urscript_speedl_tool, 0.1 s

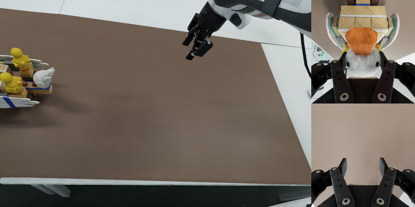R 186 463 513, -25 97 -3, 9 0 -100, 64. L -486 526 422, 73 68 7, -10 0 100, 63. Camera 714, 14 84 53, 99 -16 0

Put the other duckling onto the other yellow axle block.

speedl(in_tool([0.000, 0.000, 0.000, 0.00, 0.00, 0.00]), a=5) # right
rq_move(69) # right
speedl(in_tool([0.007, -0.002, -0.006, 0.00, 0.00, 0.00]), a=5) # left
rq_move(190) # left
